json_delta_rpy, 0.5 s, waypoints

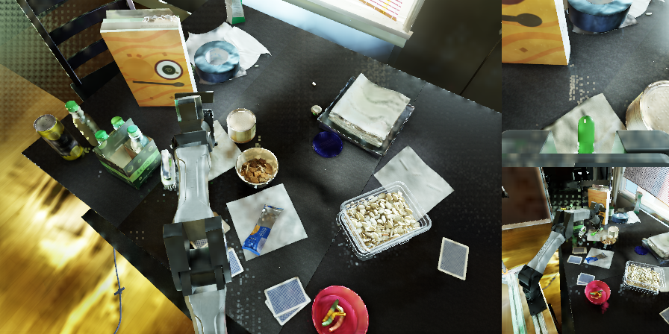R 596 298 48, 69 26 -67, 36 -93 0, 15. Camera 148 1 805, 46 17 -87, 31 -95 -1

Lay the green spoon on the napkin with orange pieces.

{"arm": {"position": {"x": 2.7, "y": 0.0, "z": -16.8}, "rotation": {"roll": 0.4, "pitch": -0.2, "yaw": -0.6}, "grip": 0.15}}
